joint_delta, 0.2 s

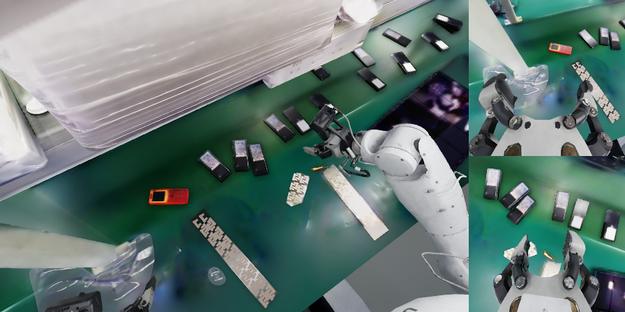R joints -88 -70 96 -119 -66 -15 68, 448 -269 142, 69 21 -70, 34 -94 5, 69. L joints 109 -79 -121 -134 51 -28 -60, 363 335 217, 80 -24 -55, -29 -96 0, 120. Camera 280 119 768, 36 -23 -91, -52 -86 1

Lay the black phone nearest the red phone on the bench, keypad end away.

R545484429530460544505499
